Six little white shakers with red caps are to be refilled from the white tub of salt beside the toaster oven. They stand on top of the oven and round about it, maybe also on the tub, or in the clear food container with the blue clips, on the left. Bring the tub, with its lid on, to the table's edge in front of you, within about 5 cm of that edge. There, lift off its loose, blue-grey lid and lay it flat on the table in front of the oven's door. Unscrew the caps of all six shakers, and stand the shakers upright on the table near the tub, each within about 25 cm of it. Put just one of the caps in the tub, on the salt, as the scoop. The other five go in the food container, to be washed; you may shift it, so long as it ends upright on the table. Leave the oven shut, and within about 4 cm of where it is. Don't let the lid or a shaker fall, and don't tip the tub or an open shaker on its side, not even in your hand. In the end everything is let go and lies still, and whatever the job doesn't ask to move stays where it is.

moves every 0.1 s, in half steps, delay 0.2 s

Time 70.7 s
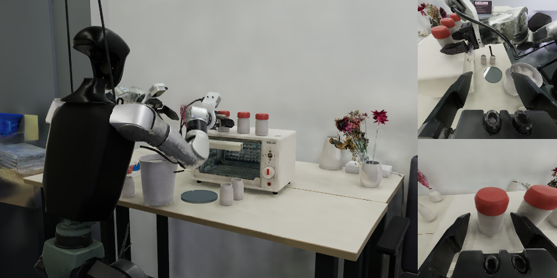C510 R513551594555523580582500443067e490558519 L469546582573541445440499420065e402538581

R501494502502500499463
R500494500502500499463
R500494500502500499477
R500494500502500499490
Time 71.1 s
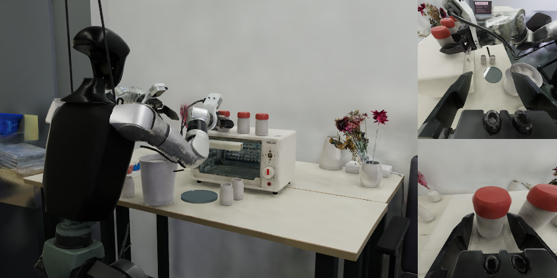C510 R514551595555524580582500443041e490558519 L469546582573541445440499420065e402538581

R500494500502500499490
R500494500502500499490
R500496500
R500496500
R497488499502498499490
R494482495502496499490
R479474488500480500490
R467470483501466502490
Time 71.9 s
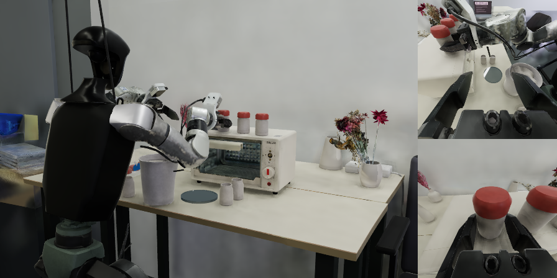C510 R514550595555523580582499443041e490557519 L469546582573541445440499420065e402538581

R447472477499444503490
R431486473497428505490
R421496468497418503490
R415502468499412504490
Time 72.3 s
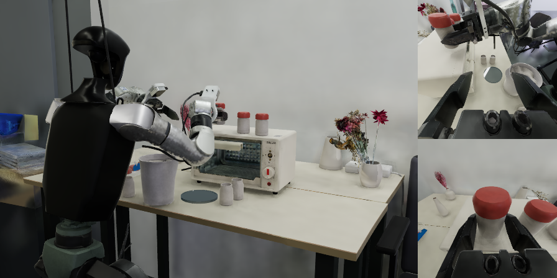C510 R508544592536521591593499463041e494555514 L469546582573541445440499420065e402538581

R415514468499412504490
R418522467500412506490
R427546466499414504490
R430562463499414503490
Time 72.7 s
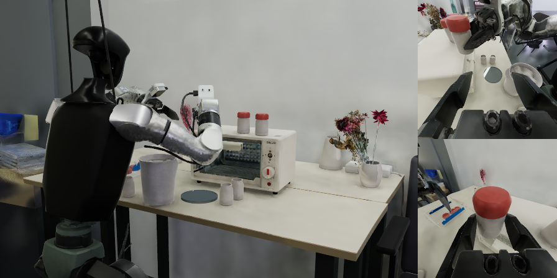C510 R493545587485522596599500515041e499552505 L469546582573541445440499420065e402538581

R437572467498422501490
R446574468498430501490
R463562476498450501490
R478542482500468500490
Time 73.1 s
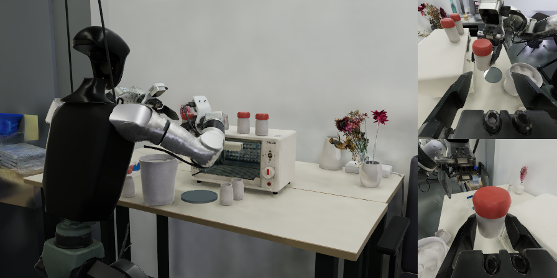C510 R480554581439521577579502562041e498553504 L469546582573541445440499420065e402538581

R491520490500486500490
R499508496
R504502499
R504500499
